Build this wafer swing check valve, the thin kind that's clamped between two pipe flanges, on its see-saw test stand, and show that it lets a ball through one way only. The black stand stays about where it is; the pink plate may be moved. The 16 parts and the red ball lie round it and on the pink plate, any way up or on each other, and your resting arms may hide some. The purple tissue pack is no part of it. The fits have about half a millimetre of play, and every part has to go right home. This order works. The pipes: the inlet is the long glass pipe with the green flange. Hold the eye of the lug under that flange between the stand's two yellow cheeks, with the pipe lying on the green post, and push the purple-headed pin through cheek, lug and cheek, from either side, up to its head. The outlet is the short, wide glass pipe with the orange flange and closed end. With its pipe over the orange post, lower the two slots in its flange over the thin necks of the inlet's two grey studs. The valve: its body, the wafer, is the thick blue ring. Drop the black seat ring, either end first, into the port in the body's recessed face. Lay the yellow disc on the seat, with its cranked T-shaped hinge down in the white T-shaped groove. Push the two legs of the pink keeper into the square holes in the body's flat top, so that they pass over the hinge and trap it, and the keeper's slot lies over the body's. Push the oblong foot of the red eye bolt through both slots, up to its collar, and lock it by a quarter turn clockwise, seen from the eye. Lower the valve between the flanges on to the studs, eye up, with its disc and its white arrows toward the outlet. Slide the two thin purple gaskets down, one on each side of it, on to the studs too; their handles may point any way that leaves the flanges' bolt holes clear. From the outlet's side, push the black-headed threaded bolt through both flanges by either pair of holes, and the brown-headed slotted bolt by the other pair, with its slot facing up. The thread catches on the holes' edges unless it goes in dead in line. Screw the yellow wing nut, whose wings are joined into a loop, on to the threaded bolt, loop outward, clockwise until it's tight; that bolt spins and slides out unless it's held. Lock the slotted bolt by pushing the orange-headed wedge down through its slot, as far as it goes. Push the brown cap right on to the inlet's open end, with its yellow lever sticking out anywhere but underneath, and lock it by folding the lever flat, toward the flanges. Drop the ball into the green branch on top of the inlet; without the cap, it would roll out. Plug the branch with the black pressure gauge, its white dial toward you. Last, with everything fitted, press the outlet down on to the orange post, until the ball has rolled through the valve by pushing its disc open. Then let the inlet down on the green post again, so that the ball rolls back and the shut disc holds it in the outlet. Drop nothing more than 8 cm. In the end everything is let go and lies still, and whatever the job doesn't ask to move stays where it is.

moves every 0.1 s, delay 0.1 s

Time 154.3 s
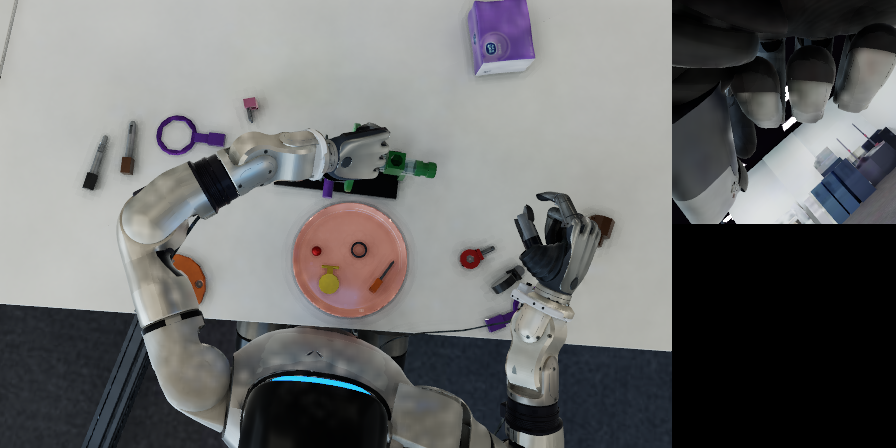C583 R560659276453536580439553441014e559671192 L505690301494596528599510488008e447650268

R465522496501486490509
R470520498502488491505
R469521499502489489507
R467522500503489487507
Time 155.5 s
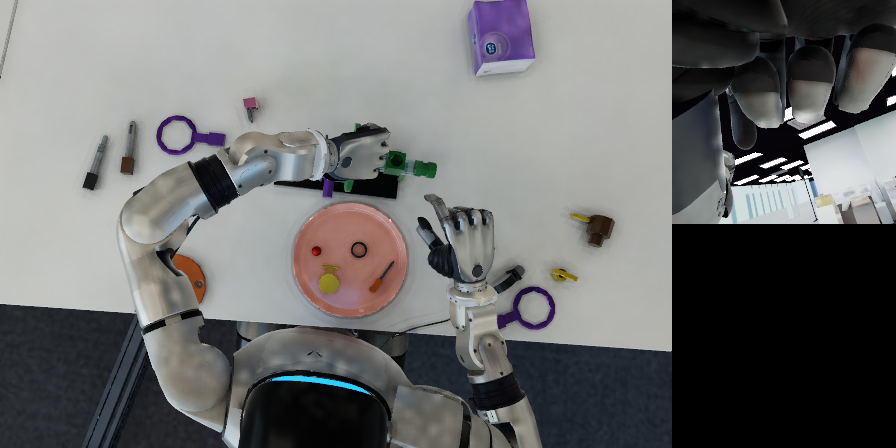C583 R529678277450554568490575434031e557677197 L505690301494596528599510488008e447650268

R465523504505497478506
R466523504505497478505
R466523503505496477500
R466523503505496477500
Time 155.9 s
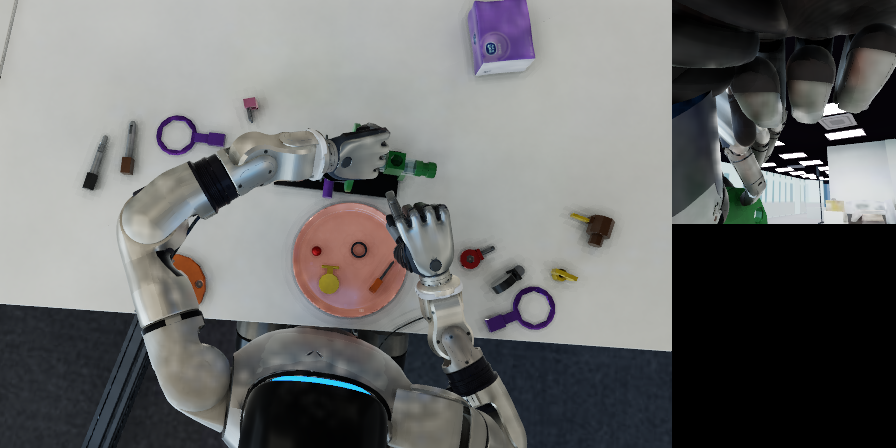C583 R517685278462561570513578439035e554683202 L505690301494596528599510487008e447650268

R466522502505494478500
R465522502506494479500
R465524502506492479500
R465525502507490480500
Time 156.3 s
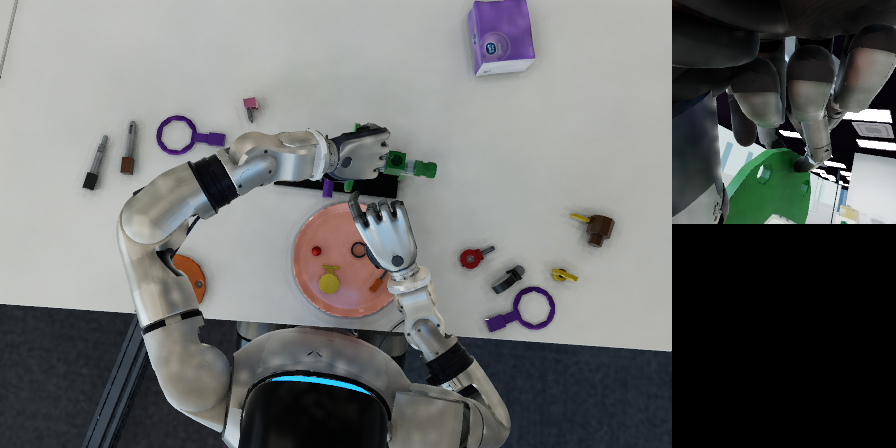C583 R506693280475565572537575446035e549687207 L505690301493596528599510488008e447650268

R466526501507488481500
R465527501508487482500
R474518499505490489500
R479518500505490491500
